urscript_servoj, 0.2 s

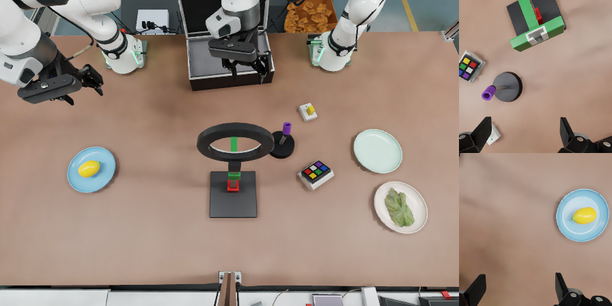R joints 12 -18 2 -125 2 106 -7, 440 -416 365, -1 0 -100, 35 -94 -1, 85. L joints -116 9 61 -105 8 110 -35, 371 70 347, 23 13 -96, -36 -91 -21, 84. Camera 820 19 943, -33 -1 -94, 0 100 -1
servoj([0.2037, -0.3204, 0.0336, -2.1876, 0.0282, 1.8541, -0.1272]) # right
rq_move(12) # right
servoj([-2.0254, 0.1586, 1.0612, -1.8274, 0.1371, 1.9188, -0.6140]) # left
rq_move(14) # left

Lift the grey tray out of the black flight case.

servoj([-1.9912, 0.1742, 1.0216, -1.7832, 0.1304, 1.9010, -0.5814]) # left
